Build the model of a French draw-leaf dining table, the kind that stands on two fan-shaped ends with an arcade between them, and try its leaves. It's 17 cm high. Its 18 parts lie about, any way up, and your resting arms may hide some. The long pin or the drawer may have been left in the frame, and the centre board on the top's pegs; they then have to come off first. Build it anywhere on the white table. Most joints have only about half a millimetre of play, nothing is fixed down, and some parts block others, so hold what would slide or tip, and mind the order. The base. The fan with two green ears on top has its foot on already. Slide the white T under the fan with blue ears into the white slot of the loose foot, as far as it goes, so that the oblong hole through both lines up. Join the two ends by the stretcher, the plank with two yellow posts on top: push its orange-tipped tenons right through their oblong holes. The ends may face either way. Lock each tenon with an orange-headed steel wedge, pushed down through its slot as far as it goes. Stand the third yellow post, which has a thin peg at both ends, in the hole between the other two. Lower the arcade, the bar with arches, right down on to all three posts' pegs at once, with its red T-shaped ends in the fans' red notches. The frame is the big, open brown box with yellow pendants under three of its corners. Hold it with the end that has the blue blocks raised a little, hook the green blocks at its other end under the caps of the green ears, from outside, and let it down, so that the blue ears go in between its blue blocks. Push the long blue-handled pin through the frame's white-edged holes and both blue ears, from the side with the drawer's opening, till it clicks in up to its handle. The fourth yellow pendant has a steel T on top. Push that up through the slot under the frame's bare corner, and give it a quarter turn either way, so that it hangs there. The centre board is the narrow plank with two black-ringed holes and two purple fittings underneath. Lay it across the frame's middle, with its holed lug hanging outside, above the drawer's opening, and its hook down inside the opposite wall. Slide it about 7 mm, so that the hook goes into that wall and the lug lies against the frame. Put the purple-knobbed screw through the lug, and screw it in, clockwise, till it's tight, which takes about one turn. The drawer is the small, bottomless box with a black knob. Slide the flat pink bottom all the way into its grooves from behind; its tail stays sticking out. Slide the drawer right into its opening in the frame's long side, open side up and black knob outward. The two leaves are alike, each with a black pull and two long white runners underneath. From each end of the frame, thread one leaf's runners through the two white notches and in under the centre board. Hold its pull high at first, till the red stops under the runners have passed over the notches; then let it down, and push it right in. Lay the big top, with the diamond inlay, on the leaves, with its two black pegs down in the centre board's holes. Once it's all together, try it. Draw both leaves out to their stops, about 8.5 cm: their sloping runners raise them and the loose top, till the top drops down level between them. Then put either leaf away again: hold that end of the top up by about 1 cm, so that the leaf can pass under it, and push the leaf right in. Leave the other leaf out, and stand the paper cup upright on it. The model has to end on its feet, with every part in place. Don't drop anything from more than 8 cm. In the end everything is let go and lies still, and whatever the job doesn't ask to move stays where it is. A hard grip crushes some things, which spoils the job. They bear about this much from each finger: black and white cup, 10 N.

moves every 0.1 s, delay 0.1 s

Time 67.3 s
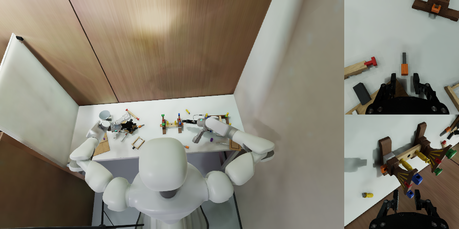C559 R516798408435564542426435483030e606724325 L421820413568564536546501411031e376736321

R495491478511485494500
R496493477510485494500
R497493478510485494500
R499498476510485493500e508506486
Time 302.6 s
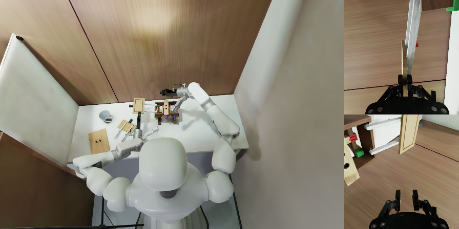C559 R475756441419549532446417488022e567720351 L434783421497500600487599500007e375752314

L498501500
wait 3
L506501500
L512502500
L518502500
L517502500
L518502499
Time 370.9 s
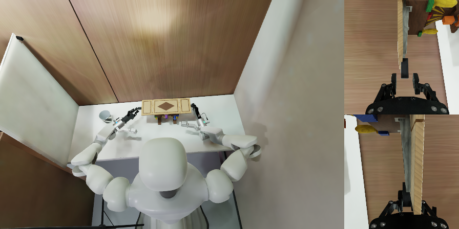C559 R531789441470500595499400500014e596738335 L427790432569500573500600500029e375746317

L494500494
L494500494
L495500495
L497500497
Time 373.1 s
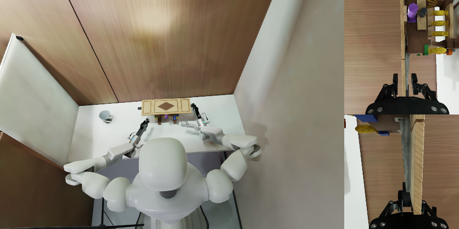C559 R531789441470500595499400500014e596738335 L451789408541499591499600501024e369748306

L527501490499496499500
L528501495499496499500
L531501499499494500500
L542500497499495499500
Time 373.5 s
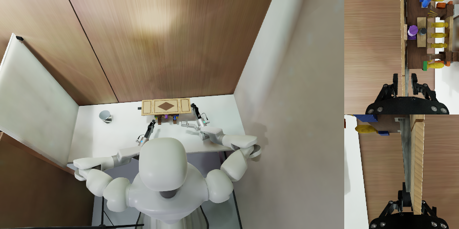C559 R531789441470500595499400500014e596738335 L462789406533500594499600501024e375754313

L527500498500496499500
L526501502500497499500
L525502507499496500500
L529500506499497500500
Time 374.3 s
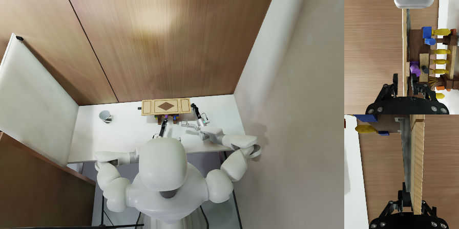C559 R531789441470500595499400500014e596738335 L482788409524499597499600501024e393765325

L507501506499498500500
L506501505
L506500505
L506501505
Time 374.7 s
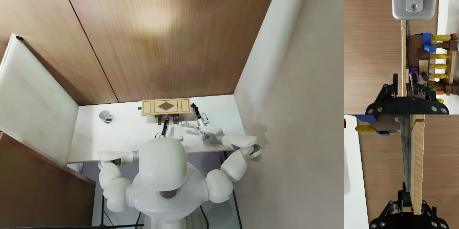C559 R531789441470500595499400500014e596738335 L486788411523500597499600500024e397767327

L506500505
L504500504
L502499503
Le503504499
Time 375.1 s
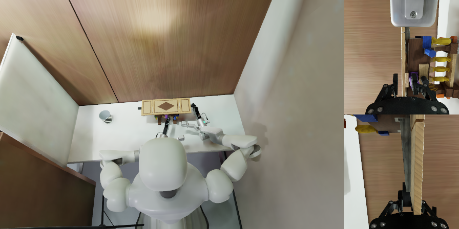C559 R531789441470500595499400500014e596738335 L487788412523500597499600500024e399767328

Le502505498
L500502500
L499502500
L500502500
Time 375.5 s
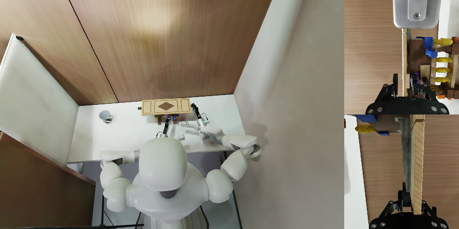C559 R531789441470500595499400500014e596738335 L488788413523500597499600500024e399768328

hold
hold
hold
hold
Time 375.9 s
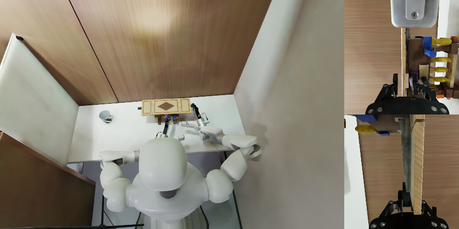C559 R531789441470500595499400500014e596738335 L488788413522500597499600500024e399768328

L502500508500499500500
L503500514
L504499515500499499500
L503498513
L502498510
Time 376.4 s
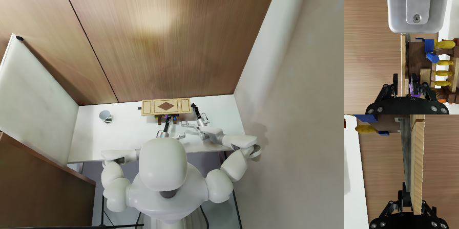C559 R531789441470500595499400500014e596738335 L489789417521500598500600500024e401768329

L501499509
L502499508
L502499508
L502498506
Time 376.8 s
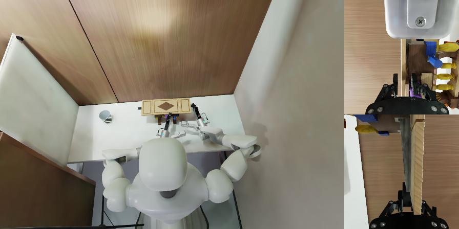C559 R531789441470500595499400500014e596738335 L489789421521500598500600500024e403768330

L501498505e502504499
L501498504e502504498
L500501502500499500476
L500500501500500500476
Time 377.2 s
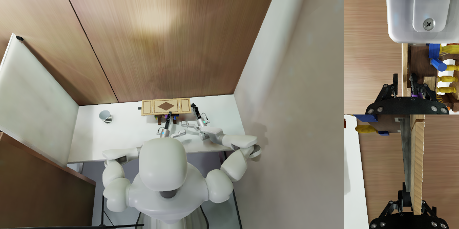C559 R531789441470500595499400500014e596738335 L490788422521500598500600500019e404769330

L500500500500500500487
L499500500500500500494
L499500500500500500494
L499500500500500500494
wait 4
L500497500500500499494
L500495500500500497494
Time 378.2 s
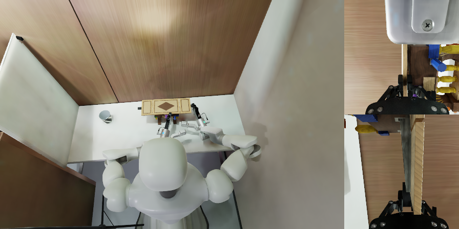C559 R532789441470500595499400500014e596738335 L490788422521500598500600500007e404769330

L499493500500500497494
L499493500500500497494
L500494500
L500497501
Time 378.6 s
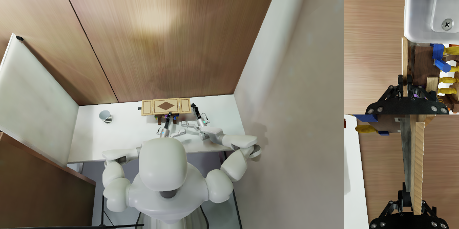C559 R532789441470500595499400500014e596738335 L490787422521500598503600499007e403769329

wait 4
L500497500
L500496500
L500497500
L500498500
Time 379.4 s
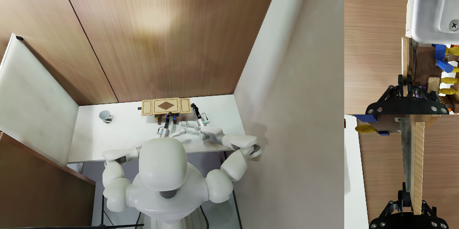C559 R532789441470500595499400500014e596738335 L490786422521499598504600500007e403769329

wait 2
R497501500
R493501500
R491501500
R489501500
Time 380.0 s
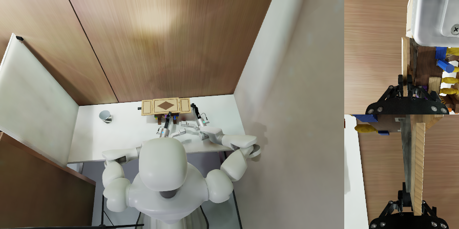C559 R531789441471500596499400499014e595739336 L490786422521499598504600500007e403769329

R490501499
R490501499
R489501499
R489501499
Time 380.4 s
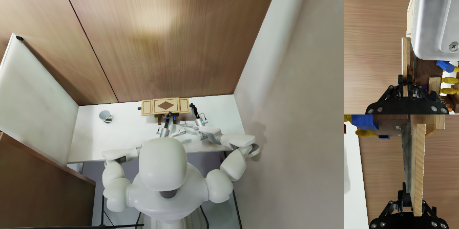C559 R529789441471500596499400499014e594739337 L490786422521499598504600500007e403769329

R493501499 Le500505497
R495501499 Le500505497
R495501499
R495501499
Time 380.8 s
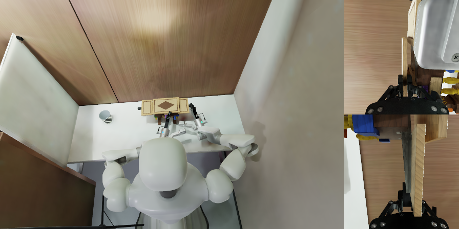C559 R528790441471500596499400499014e594739337 L490785423521499598504600500007e403770329

R495501499
R496501499
R497500499
R498500499
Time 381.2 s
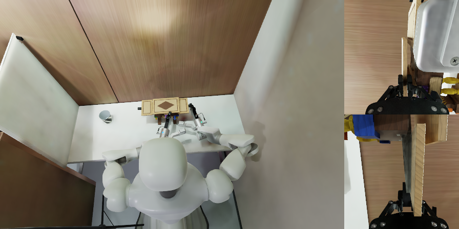C559 R527790441470500595499400499014e593740338 L490785422521499598504600500007e403770329

hold
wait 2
L500502500
L500504500501499500494
L500505500
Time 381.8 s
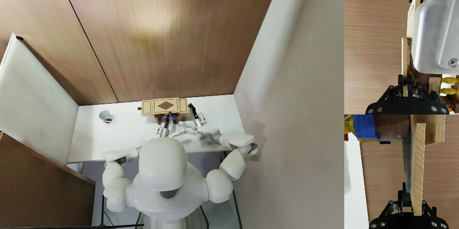C559 R527790441470500595499400500014e593740338 L490786422521499598504600500007e404771328

L500505500
L500503500501499500514
L499501500500499500510
L499501500500500500507
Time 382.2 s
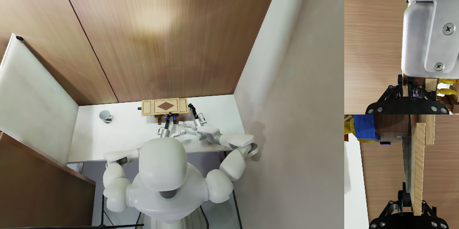C559 R526790441470500595499400500014e593740338 L490787422520498598504600501012e405772328

L498500501
L497500502
L497500501
L497500498
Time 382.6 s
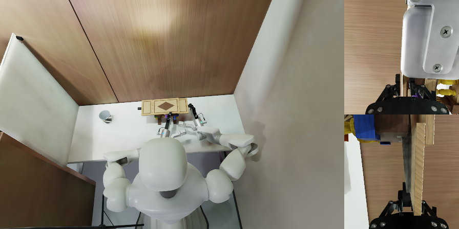C559 R526790441470500595499400500014e593740338 L490787422521498598504600501016e405772328

L497500494
L498501491
L498502490
L495502479
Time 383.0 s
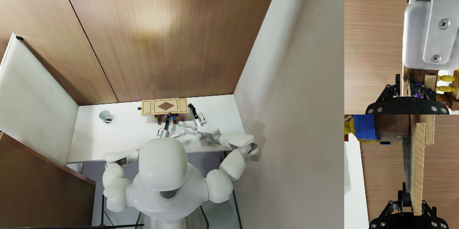C559 R526790441470500595499400500014e593740338 L489787420520498598504600501016e403773326

L492502468e486510484
L494503474e489510485
L483506485494498496506
L470504491492496493506
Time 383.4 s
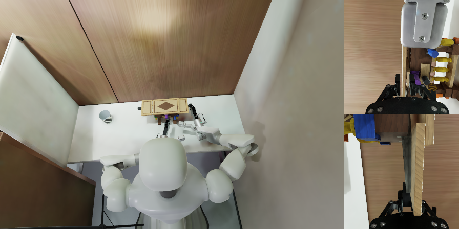C559 R526790441470500595499400500014e593740338 L486788411520499598505600500017e398775321

L473503493494497494505
L473504496493497494500
L468504498491497492500
L463504499491496491500
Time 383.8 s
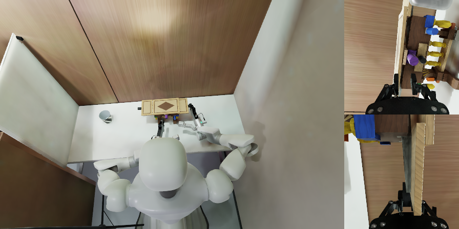C559 R526790441470500595499400500014e593740338 L474789408515507599515598490022e391776315

L477503499495497495500e487503482
R495500500 L478503500495497495500e489502483
R491501500 L471505500492497492500
R488502500 L463504502491496492500
